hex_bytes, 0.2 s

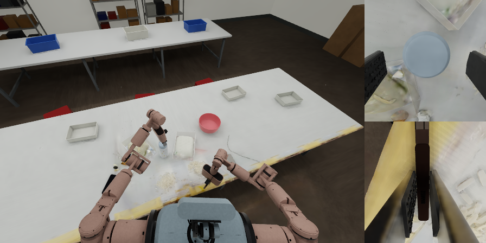R 222 1192 414, -1 100 0, -76 -1 65, 11. L -136 984 649, 11 99 8, 55 0 -84, 81. Camera 1206, 1 76 65, 100 -2 0

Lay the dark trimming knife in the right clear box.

800800800800800800F92800800800800800800002
